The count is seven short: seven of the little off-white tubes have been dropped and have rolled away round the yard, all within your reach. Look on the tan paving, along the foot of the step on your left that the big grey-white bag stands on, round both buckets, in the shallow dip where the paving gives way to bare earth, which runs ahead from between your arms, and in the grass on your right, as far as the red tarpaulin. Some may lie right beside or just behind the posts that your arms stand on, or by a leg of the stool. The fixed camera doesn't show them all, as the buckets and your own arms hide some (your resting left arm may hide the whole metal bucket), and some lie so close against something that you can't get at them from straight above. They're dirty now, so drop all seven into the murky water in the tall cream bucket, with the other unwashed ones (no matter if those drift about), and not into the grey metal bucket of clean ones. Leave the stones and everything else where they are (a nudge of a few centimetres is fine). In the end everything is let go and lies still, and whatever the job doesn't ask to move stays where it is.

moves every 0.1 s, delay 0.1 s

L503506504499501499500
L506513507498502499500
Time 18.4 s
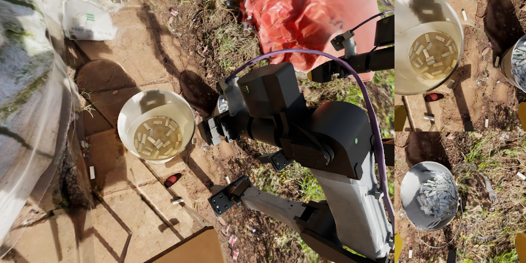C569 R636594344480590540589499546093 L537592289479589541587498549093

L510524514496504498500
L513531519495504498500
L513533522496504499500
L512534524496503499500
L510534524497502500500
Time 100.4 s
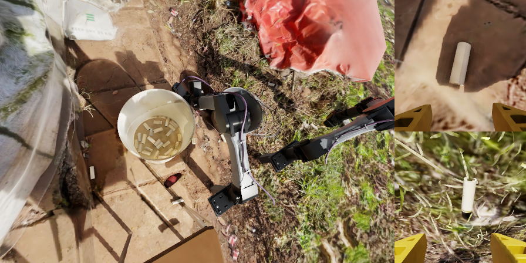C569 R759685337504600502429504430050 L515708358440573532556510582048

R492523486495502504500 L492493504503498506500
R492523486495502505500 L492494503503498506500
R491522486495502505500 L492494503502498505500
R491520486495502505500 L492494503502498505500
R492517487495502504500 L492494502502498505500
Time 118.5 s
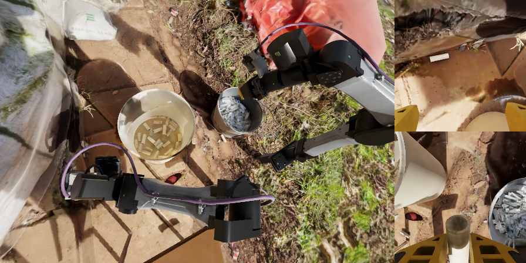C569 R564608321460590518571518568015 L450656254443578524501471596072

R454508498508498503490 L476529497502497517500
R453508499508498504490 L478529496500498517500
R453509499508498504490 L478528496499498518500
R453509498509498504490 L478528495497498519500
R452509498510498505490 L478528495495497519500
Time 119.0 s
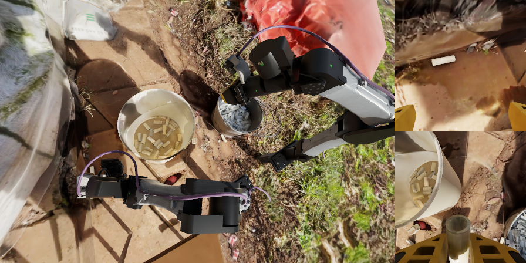C569 R547607315452586520563518576015 L448674253437573524502470596076

R452511497510498505490 L479527496491495520500
R451512498510497505490 L479526498489493520500
R450513499511497505490 L479524500487491520500
R450515499512496505490 L479523506486491519500
R451518498513496504490 L478514506488492518500
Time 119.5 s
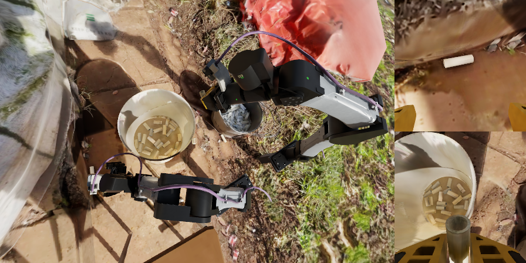C569 R530608310444580522555516582015 L446693252429569514500481598076

R451521497513496504490 L474504504491492517500
R452525498514496503490 L471493500494493517500
R454529499514495502490 L472489499496494516500
R457534501515495501490 L476492501498495513500
R459538502515496500490 L480496503498497511500
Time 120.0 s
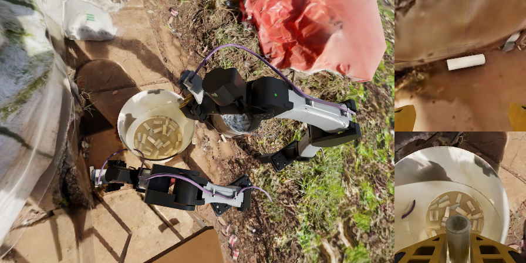C569 R514613304437574525545508589015 L442702252424565504496490599076

R463541503515496499490 L480498504499498510500
R465543503515496498490 L481499505499498510500
R472540505513497498490 L480499505499498509500
R477535507512499498490 L481499505499498509500
R482529508510500499490 L482498505499498509500
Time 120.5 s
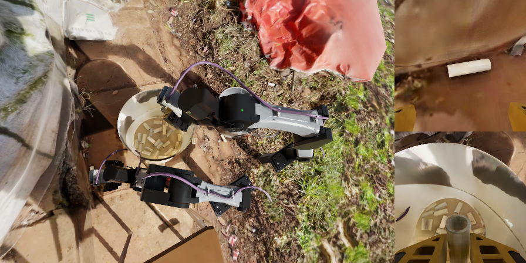C569 R503625302436572528536496593015 L438706252423563502495491599076

R485525508509501499490 L484498504499499508500
R486526507508501499490 L488496504499499507500
R487528507507501498490 L490493504499499507500
R488531506507501498490 L491492504500499507500
R489531506506501498490 L491491504500499507500
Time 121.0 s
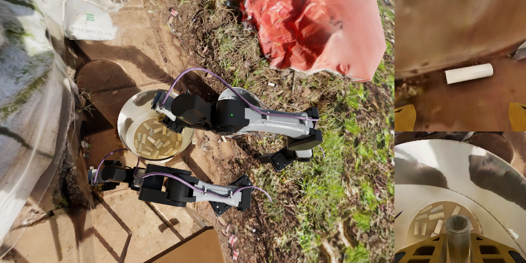C569 R500630302436570530533490594015 L436708253422562502495491599076

R491527506506502498490 L491491504500499507500
R492528506505502498490 L491492504500499507500
R493530506505502497490 L492492503500499507500
R493530506505502497490 L492492504500499507500
R494529507505502497490 L492492504500499507500
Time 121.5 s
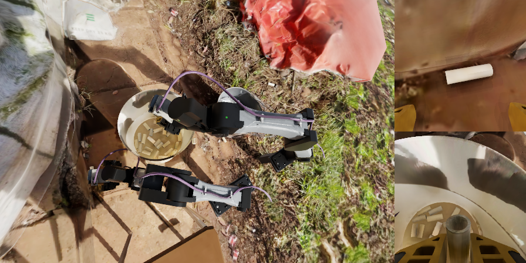C569 R498633302435570531531487594015 L436708253422562502495491599076

R493529506505502497490 L492492504500499507500
R493528506505502498490 L492492503500499507500
R494527506504503498490 L491492504500499507500
R495524506504503498490 L492491504500499507500
R496523506504503498490 L491490503500499507500
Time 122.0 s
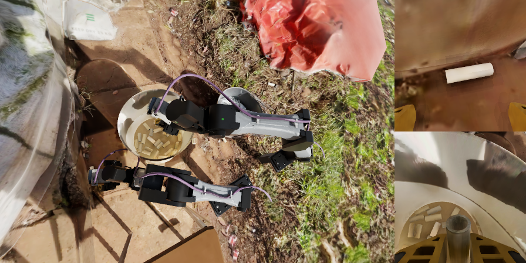C569 R497635302436570532530485594015 L436708253422562502495491599076

R496523506503503498490 L491490503500499507500
R496524506503503498490 L491490503500499507500
R496524506503503498490 L491490503500499507500
R496524506503503498490 L492490504500499507500
R496524506503503497490 L492490504500499507500
R497525506503503497490 L492491503500499506500
R497524506503503497490 L493492502500499505500
R498524506503503497490 L494493502500499505500
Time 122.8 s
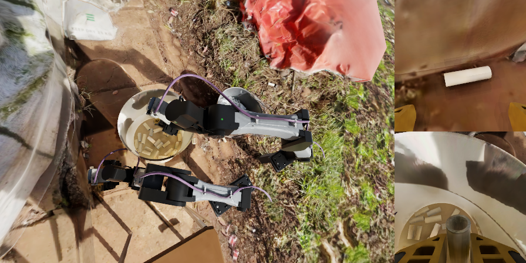C569 R497635302435569532530485594015 L435707253421561502496491599076

R498523506503503497490 L495493502500499505500
R498523506503503497490 L495494502500499505500
R498523506503503497490 L495494502500499504500
R498524506503503497490 L495494502500499504500
R498524506503503497490 L495494502500499504500
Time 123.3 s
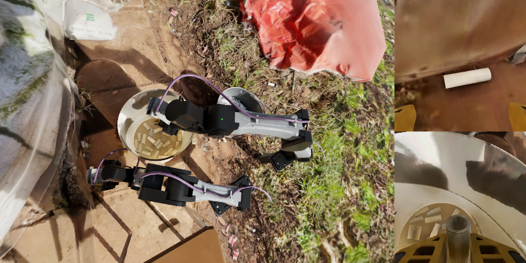C569 R497636302435569532530485594015 L435707253420560502496491599076

R498521505503503498490 L495494502500499504500
R498515504502503499490 L495494502500499504500
R498513504502503499490 L495494502500499504500
R499514504502502499490 L496495502500499504500
R499513504502502499490 L497496501500499503500
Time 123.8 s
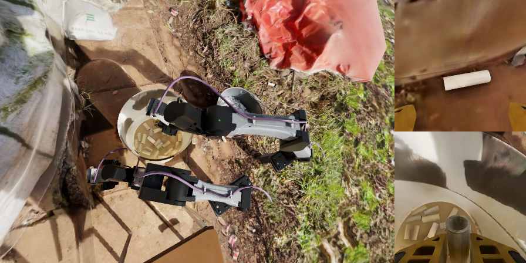C569 R496638302437570533531484594015 L434706253419559502495491599076

R499514504502502499490 L498498500
R499514504502502498490 L499498499
R499515504502502498490
R499514504502502498490
R500514504502502498490
R500514504502502498490
R500514504502502498540 L497501500
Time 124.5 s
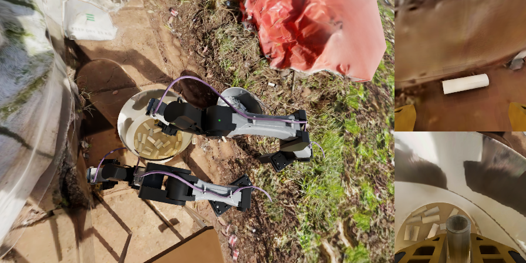C569 R496637302436569533531484594015 L434706254418558501495491599076

R500515504502502498540 L494503501
R505509502501501497529 L490507501
R509503501500499496500 L489510501
R520494498499496494500 L490515501
R530483495497493492500 L492519500500499496500
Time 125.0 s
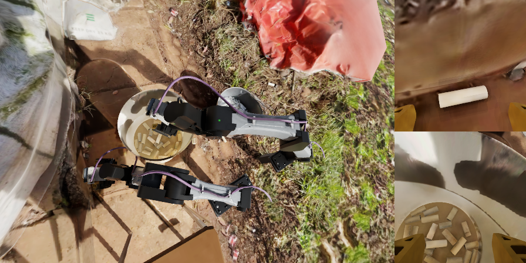C569 R497638302437570534530483594053 L429706254416555501495490599076

R537469494496491492500 L494521500499499495500
R538453492495489495500 L496523499499499494500
R541451492494488496500 L498524498499500494500
R545461494494488494500 L499524498500500494500
R548472496494488492500 L499523498500500494500
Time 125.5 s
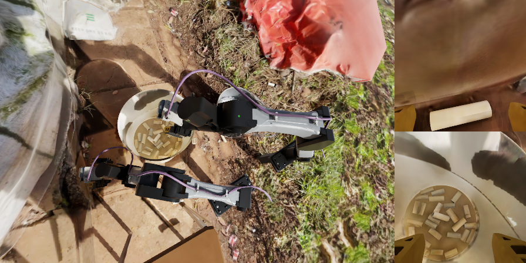C569 R507629298439575524518483597053 L424711255415553501495490599076

R551481495495488490500 L502523498499500494500
R553484493495487490500 L503522497499500493500
R554488492497486489500 L508522497499500493500
R555490493498485489500 L511523496499500492500
R555500494500484487500 L513526496500500491500
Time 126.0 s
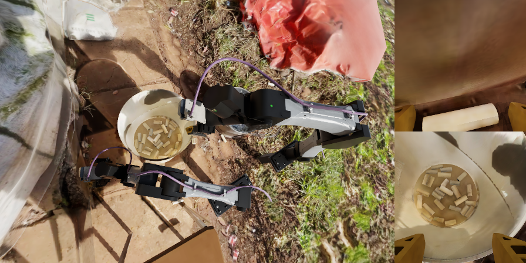C569 R524622296444582514502485599053 L423714255416554500494491599076

R555508495501484486500 L515530496500501491500
R553518496503484485500 L518533496500501490500
R550523496504483485500 L520536496500501489500
R547526497505483485500 L519534497500501489500
R544527498506484485500 L517531497500502490500
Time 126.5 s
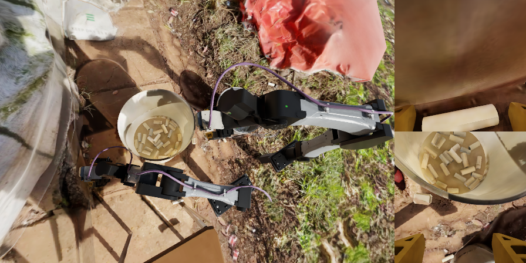C569 R540628294456589509480480596053 L423714255415553499493492599076

R541529499507484486500 L513522498501502491500
R540530500507485486500 L508513499501502492500
R537530501508485487500 L508513499501502492488
R533529503509485489500 L509514499501502492488
R531528504509485490500 L508514499501502492482
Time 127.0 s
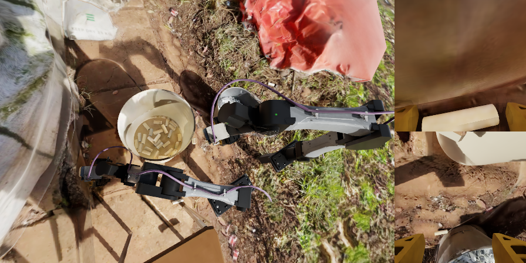C569 R554643293473596509458480588053 L423714255415553498493492599069

R530528504509485491500 L508514499501502493488
R528528503509484491500 L509511499501502493460
R528529501509484491500 L510508499501502493460
R527529501510483491500 L514497499501502493460
R527531501509484491500 L518486498501502493460
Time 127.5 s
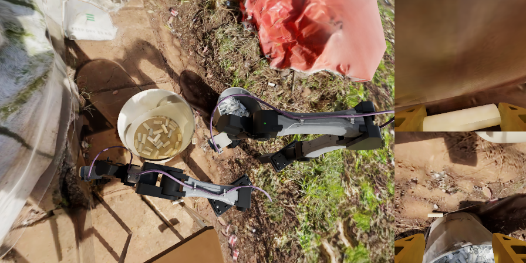C569 R564657294484598514439480577053 L423715255415553498493492599058

R527533502509484490500 L524475497503503492490
R528535503509484489500 L523462497505504492490
R529538502509484488500 L517450497510506493490
R531543502509483487500 L511441496515507494490
R533546503509483486500 L509437494518507493490
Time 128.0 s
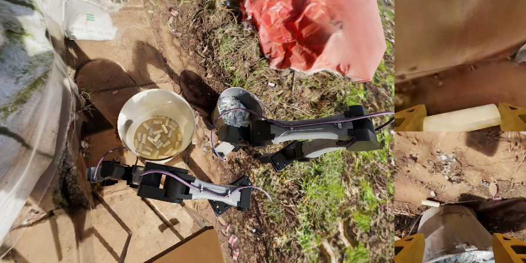C569 R572669293490597521423479560053 L433709255421561503497490599058

R534545504509483486500 L513441495520507491490
R533543505509483487500 L517446501519506489490
R533542505508483487500 L520450506518505488490
R534541505509482487500 L521452509516503487490
R534541505509482487500 L522451509514501487490
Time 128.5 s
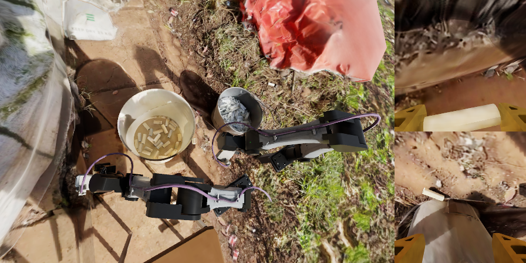C569 R582685294497596529410485541053 L435689253425563518501473596058

R535541504510480488500 L521451507512500487490
R534540504511480488500 L522451506511499487490
R534538504514479488500 L522452506511498487490
R532536504515478489500 L522451506511498487490
R529533506516480490500 L521449507510499488490
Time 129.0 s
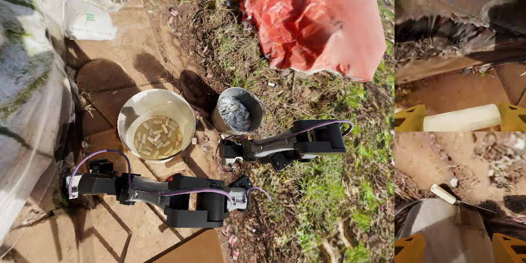C569 R592701293500592539401493515053 L438672255430568524497463593058

R527530509516482492500 L519445508510499490490
R521523512513487494500 L517441510509500492490
R518518513511490495500 L518440511508500493490
R515513514508494496500 L521440513506500493490
R515513513506496496500 L524441517504500493490
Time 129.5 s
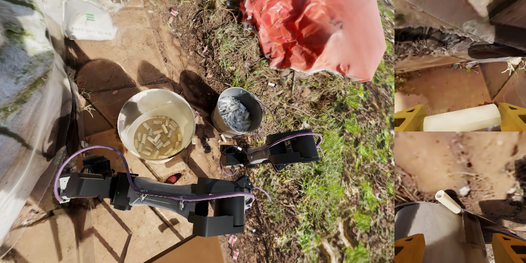C569 R597712294495586551400497495053 L441656256435571527491458590058

R518512513505498495500 L526443518503501494490
R519513513504499494500 L528445517501501495490
R520513515504500493500 L530446515499500496490
R519513516503501493500 L530448513498499496490
R516512515503501494500 L532449514496499497490
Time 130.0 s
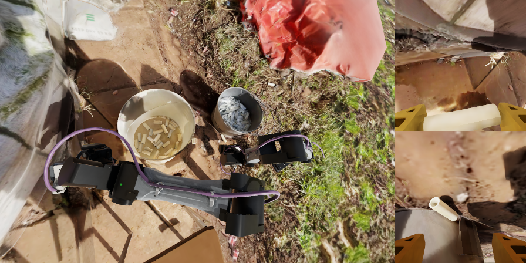C569 R597718296492585553400497491053 L446640264438573529493458591058

R514512514503501495500 L534450514495500498490
R515509512503501495500 L538454514493501498490
R516507510503501494500 L540457515492501499490
R517504509503501494500 L543463516490502498490
R517503508502501494500 L546469516489503498490
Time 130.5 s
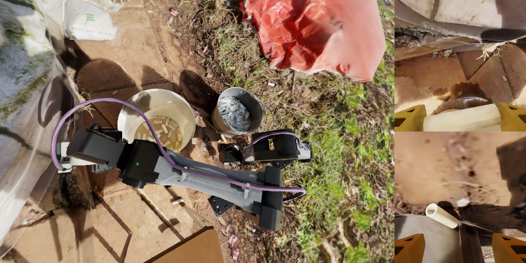C569 R596721298492584553401496490053 L455627274438575525497466594058

R518502508502501493500 L547479515488504497490
R520502507502502493500 L548486513487504496490
R520502506502502493500 L548498510486504495490
R520502506502502493500 L550508508485505494490
R520502506502502493500 L549515505485505493490
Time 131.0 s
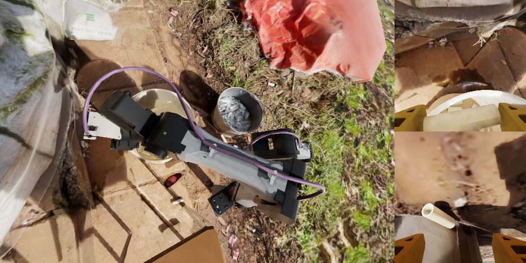C569 R596721299491584553401496490053 L468623286441578520504478597058

R520502506502502493500 L548520503485504492490
R520502506502502493500 L545520502486504493490
R520502506502502493500 L543521500487504494490
R519502506502502493500 L540520498489503494490
R517501505502501494500 L536517496490502495490
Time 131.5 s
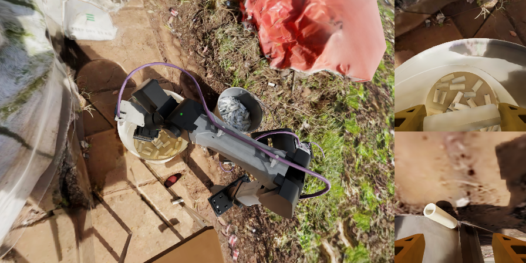C569 R597721299492584554401497490053 L482633294448584513513493599058

R513500503501501495500 L529511494492501496490
R510500501501500496500 L524509492493500496490
R509500501501500496500 L523510491494500496490
R509500501501500496500 L523512492494500496490
R509500501500500496500 L523513492494500496490
